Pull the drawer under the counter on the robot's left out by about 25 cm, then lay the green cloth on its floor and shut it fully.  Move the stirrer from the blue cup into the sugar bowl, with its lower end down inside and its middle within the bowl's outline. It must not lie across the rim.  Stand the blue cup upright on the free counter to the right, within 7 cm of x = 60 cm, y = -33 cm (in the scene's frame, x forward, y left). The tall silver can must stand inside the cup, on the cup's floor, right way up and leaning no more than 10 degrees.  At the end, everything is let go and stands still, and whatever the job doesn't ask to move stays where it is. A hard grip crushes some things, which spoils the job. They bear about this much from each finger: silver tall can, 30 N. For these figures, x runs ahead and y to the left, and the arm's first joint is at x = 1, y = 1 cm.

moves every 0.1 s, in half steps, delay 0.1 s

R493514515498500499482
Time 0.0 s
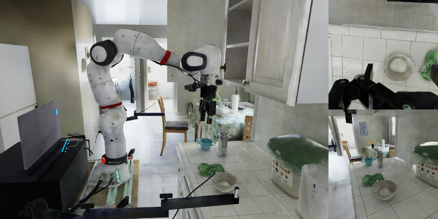C514 R551576478492598482485516598084e437495504

R487526527495500496482
R473552554490500493485
R463572575487500490495
R445594600481498484500
R433606612478498481500
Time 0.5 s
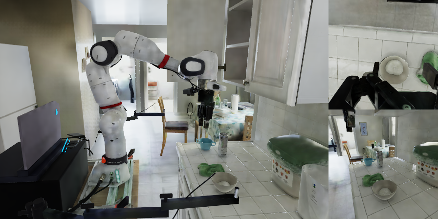C514 R549583486493598480485519597066e435495506

R425614619477498478500
R420616620476498476500
R419616617476498476500
R423614614476498476500
R425614613478498476500
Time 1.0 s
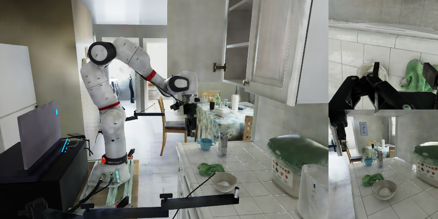C514 R537606510502594466486534593066e428496509

R433614612478498476500
R439618613480498477500
R445624618479496479500
R454630622480496482500
R460636629480496482500
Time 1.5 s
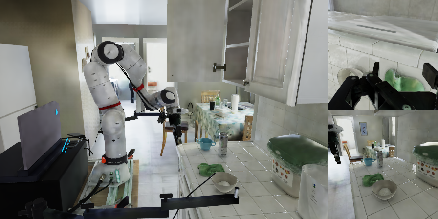C514 R524626532515586452489550586066e434496516

R470640636479494484500
R476644641478496485500
R484648643475496486500
R493654644474496486500
R498660642469496486500
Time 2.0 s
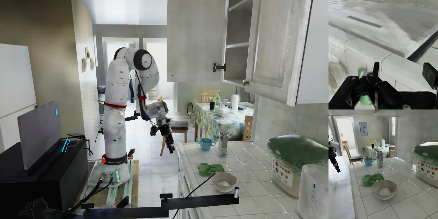C514 R517648555530575441490563577066e465504528

R504664639467496485500
R512662631465494481500
R519658626463492480500
R522638609467492480500
R522618596471494482500
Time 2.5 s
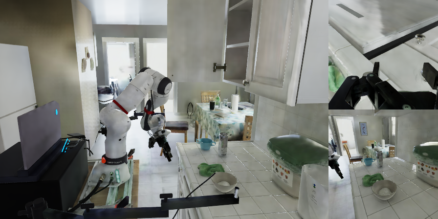C514 R516675580540561431491577563066e489535554

R522584572476496485500
R523556555482498487500
R522528534488498492500
R520508518492498494500
R518494508495498497500
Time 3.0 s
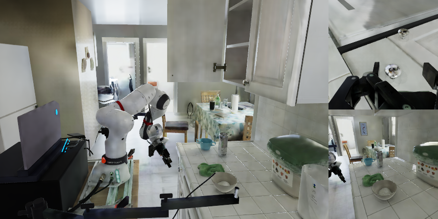C514 R516690591545550427495584554066e487558570

R516488503495496497500
R515488500495496497500
R512488499495496497500
R509492500495496497500
R504494500
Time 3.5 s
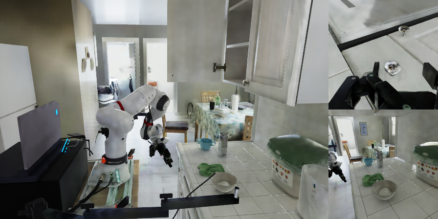C514 R518689592546549426496585553066e487560570

hold
hold
hold
hold
hold
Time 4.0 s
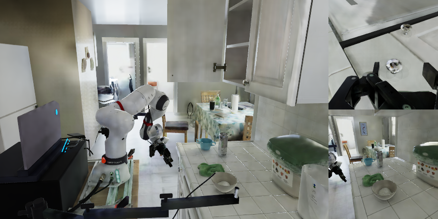C514 R519689592548547426496585552066e486560571

R513506491
R524512481
R537518469
R542526462
R544532458505502504500
R544536458506502507500
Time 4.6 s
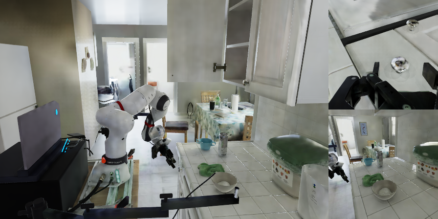C514 R525689588549544425498587550066e487561570

R535532463507502508500
R525528470508500506500
R511522481508500506500
R500516491506500505500
R493514497506500505500
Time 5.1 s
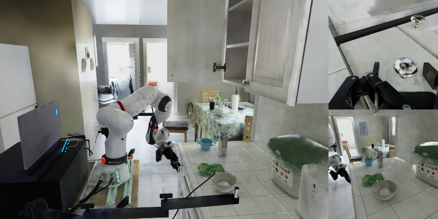C514 R532693582548545424498587550066e491562568

R492512498506500505500
R492512498506500505500
R492512498506500505500
R493510497505500504500
R495506496
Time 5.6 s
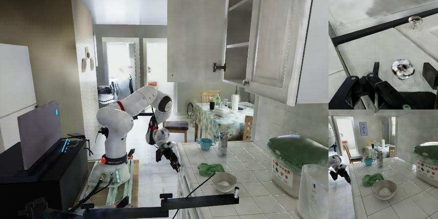C514 R531694582547546425496586551066e491562568

R497500497
hold
R500494500
R499494502
R499494502
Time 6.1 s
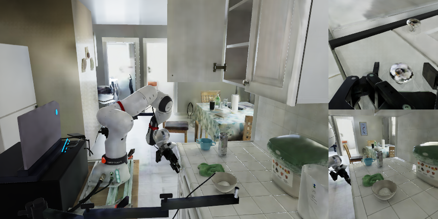C514 R531695581547548425495586552066e492562567

R499494502
R499496502
hold
hold
R499500497501500498460
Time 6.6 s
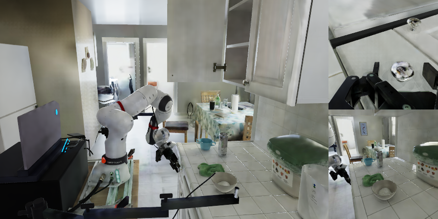C514 R531694582547548426495585552066e492561567

R501502498501500498460
R500500500501500498460
R500500500502500501460
R499500502502500501460
R501498498500502500463
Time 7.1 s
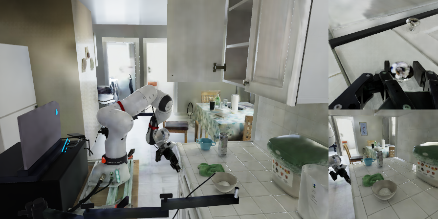C514 R531695582547548426495585552037e492561567

R501498498500502500463
R501498498500502500463
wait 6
R482498496
R462498496
R426498492
R393498488499504502490
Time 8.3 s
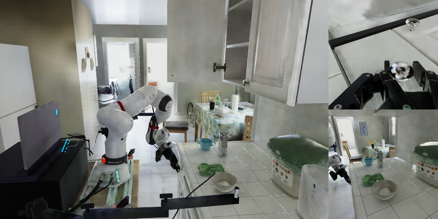C514 R530695582547549426495585553037e492560567

R365498486499506502490
R348498485497506503490
R344498485497506503490
R344498485495506502490
R348498485495506502490
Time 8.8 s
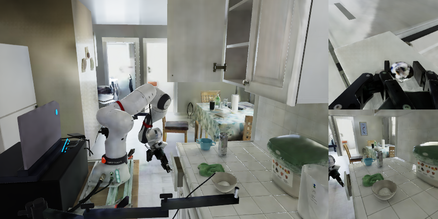C514 R510695580544550426495584554037e488558569

R353498485495506502490
R355498485497506503490
R355498485497504503490
R362498484497504503490
R368498485495504502490
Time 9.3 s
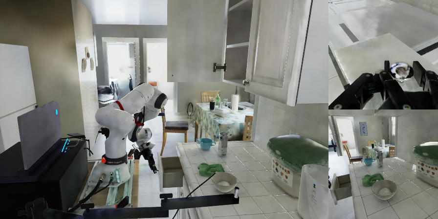C514 R487695578541551424495584554037e483557573

R393498488495504502490
R415498489495504502490
R442498491495504502490
R463498494495504502490
R474498494495504502490
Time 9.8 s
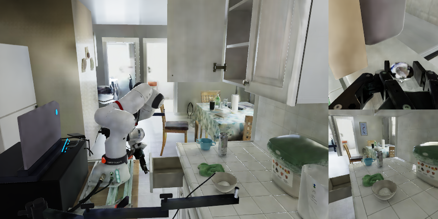C514 R473695577541551424495584554037e478557576

R476498495495504502490
R476498495495504502490
R476498495495504502490
R478498494
R483498494
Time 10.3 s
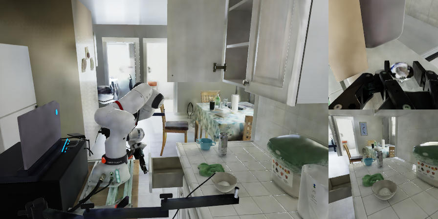C514 R471695577539551424495584554037e478557576

R491498496
R497498497
R502498496
R505498498
R505498498
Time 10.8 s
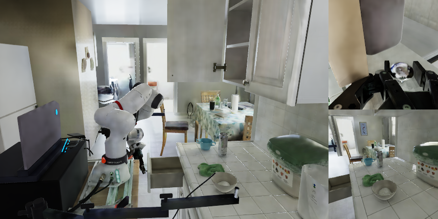C514 R469695577538551423495584553037e477558576

R505498498496498498517
R505498498496498498517
R505498498496498498517
R502504501500498500511
R500510504
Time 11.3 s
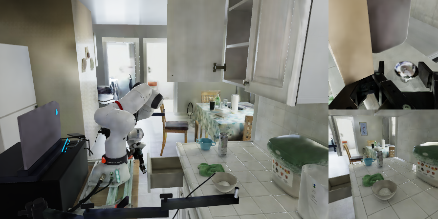C514 R469693576539548421497586551053e477558576

R499512506
R499512506
R499512506
R499512506
R499512506
R499512506
R499512506
R498508514512500503500
R496502522521502507500
R490492540536506512500
R490476550551510515500
R493452554564514519500
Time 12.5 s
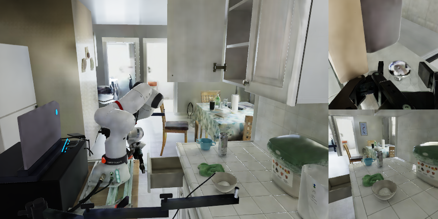C514 R467694579536555425494582557054e478555574

R498432556572516520500
R511408543569514517500
R521392525562510513500
R526364506555506510500
R526344492549504508500
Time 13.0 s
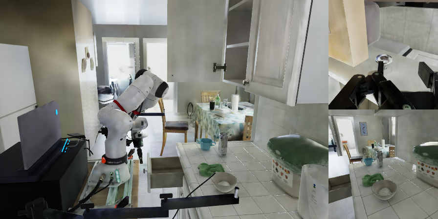C514 R463684591518584449492553584054e483534558

R529326480546502506500
R538316471544500505500
R567338452539498501530
R601364430535496492530
R662404403527492480527e138420416
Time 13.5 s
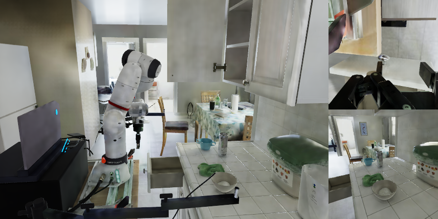C514 R457656593497596472490527596062e469506532

R705422390524490472517e189456433
R736420387528486469508e259478434
R738418386528484473500e337492438
R710428386524484482500
R680444387519486491500
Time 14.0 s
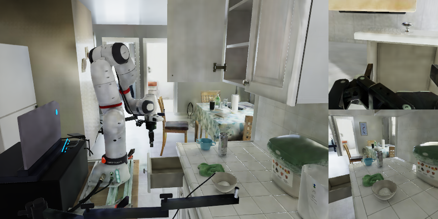C514 R486646574501599483488517598084e433497522

R664456393517486497500
R662462394516486499500
R662464392513486500500
R666466394513486500500
R670472396513486501500
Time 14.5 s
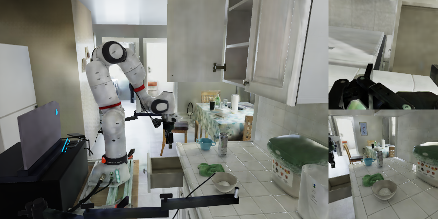C514 R514638554502600494482507598084e434496517

R671480394510486502500
R672492390509488504500
R671500388508488506500
R667508388508488506500
R664512389506488505500
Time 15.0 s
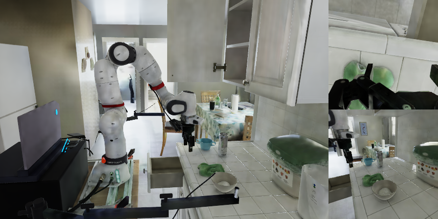C514 R542634535501600502477498597084e450496513

R647514398505488504500
R630516410505488504500
R601512430503490503500
R577506443501492503500
R552500460499494502500
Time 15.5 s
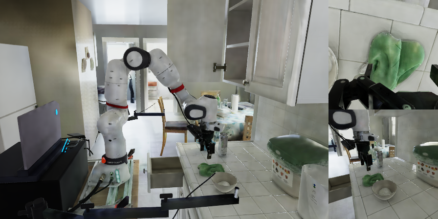C514 R564637521499600507473493596084e469501508

R532496469497494501500
R520492472496496500500
R514490474496496498500
R513490473496496498500
R513490473496496498500
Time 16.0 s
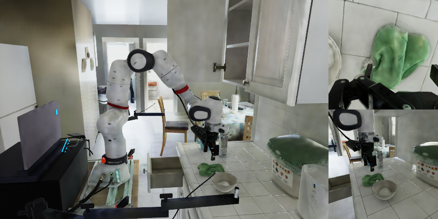C514 R567638520498600508473492596084e473503507

R510492474
R507494479
R503496488
hold
hold
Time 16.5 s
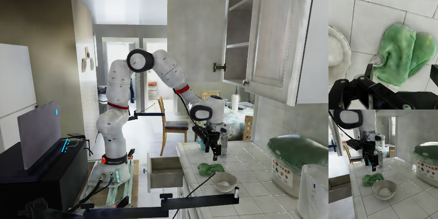C514 R569637516498600507471493596084e473503506

R498502504
R498502504
R498502504
R498502504
R498502504
R498502504
R498500504
R498500504
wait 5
R499518502500502500500
R500534504500504500500
R504558506500506500500
R509574509499508497500
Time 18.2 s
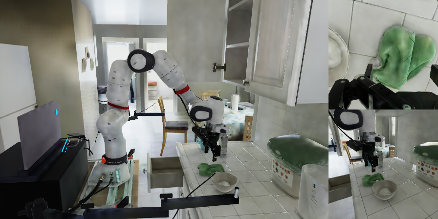C514 R568639517497600507471493595084e475503506

R512582508497508497500
R513584506497506497500
R508574506498506495500
R505566504500506496500
R497556505498506495500
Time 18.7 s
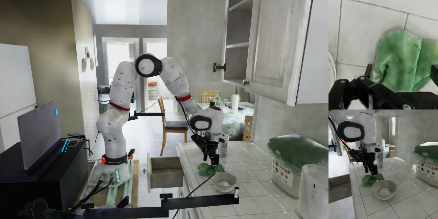C514 R567653519496600507472492596084e483508505

R491550505498504495500
R491542505498504495500
R489536504498504495500
R497524501498504495500
R502514496498504495500
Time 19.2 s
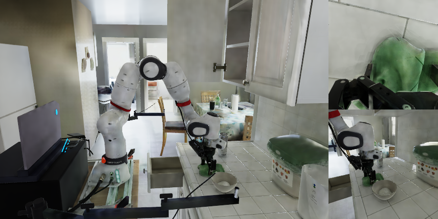C514 R564661521496600507472492596084e487511505

R507506494498504495500
R507506494498504495500
R507506494498504495500
R507506494498504495500
R505506494497504497500
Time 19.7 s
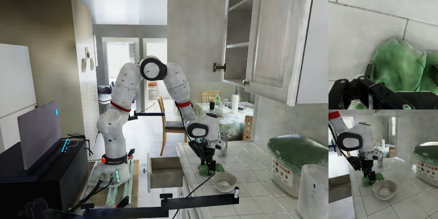C514 R564662521497600507473492596084e488511505

R504504495
R502504496
hold
hold
hold
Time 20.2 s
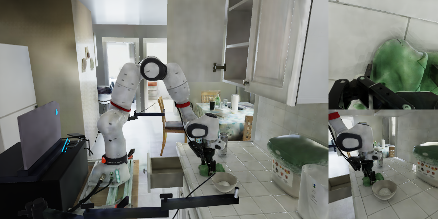C514 R565662521498600506474494596084e488511506

R490502502
R481502507
R473500510
R465498513
R463494514499500502487
R460492515501500503487
